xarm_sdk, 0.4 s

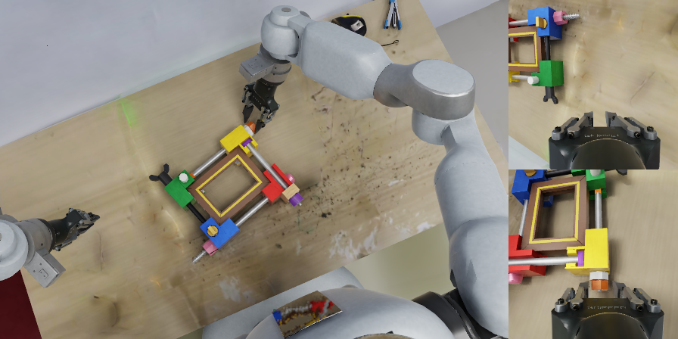R 494 -109 32, -24 38 -89, 95 26 -15, 37. L 409 301 137, 15 -34 -93, -29 88 -37, 20. Camera 145 41 1239, 20 -9 -98, -42 -91 0
right.set_servo_cartesian([494.2, -109.1, 31.6, -170.5, -25.1, 101.2])
right.set_gripper_position(313)
left.set_servo_cartesian([408.8, 300.5, 137.4, -158.1, 1.7, -161.3])
left.set_gripper_position(166)

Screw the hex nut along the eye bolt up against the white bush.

right.set_servo_cartesian([482.3, -104.6, 31.6, -186.9, -22.0, 108.5])
right.set_gripper_position(322)
left.set_servo_cartesian([408.7, 300.5, 137.2, -158.1, 1.7, -161.3])
left.set_gripper_position(167)
